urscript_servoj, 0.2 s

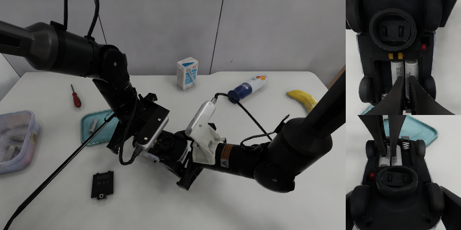R joints 39 113 -22 -17 -59 -8, 244 -25 68, 46 74 -49, 87 -48 8, 80. L joints -37 109 -67 -12 44 90, 271 46 74, -1 -22 -98, -87 48 -10, 5. Camera 3 -15 465, 66 -2 -75, -2 -100 1
servoj([0.6735, 1.9785, -0.3781, -0.3027, -1.0249, -0.1319]) # right
rq_move(51) # right
servoj([-0.6502, 1.9060, -1.1692, -0.2167, 0.7688, 1.5696]) # left
rq_move(242) # left

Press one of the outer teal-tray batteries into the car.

servoj([0.6735, 1.9785, -0.3781, -0.3026, -1.0246, -0.1311]) # right
rq_move(157) # right
servoj([-0.6524, 1.9416, -1.1612, -0.2149, 0.7596, 1.5773]) # left
rq_move(245) # left
